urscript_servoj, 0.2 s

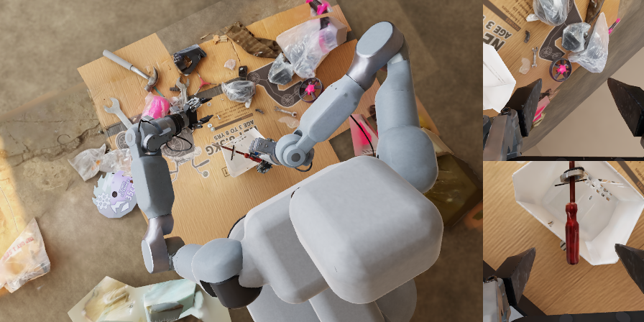R joints 6 59 -92 126 113 -18 61, 215 -13 217, 15 19 -97, 69 -72 -3, 80. L joints 47 -59 -9 -82 -162 37 -66, 457 62 257, 9 -80 -59, 70 -37 61, 65. Camera 145 114 1444, 7 -5 -100, -48 -87 1
servoj([0.1117, 1.0281, -1.6085, 2.1982, 1.9805, -0.3055, 1.0636]) # right
rq_move(53) # right
servoj([0.8121, -1.0231, -0.1492, -1.4363, -2.8226, 0.6390, -1.1448]) # left
rq_move(92) # left

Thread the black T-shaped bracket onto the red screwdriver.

halt
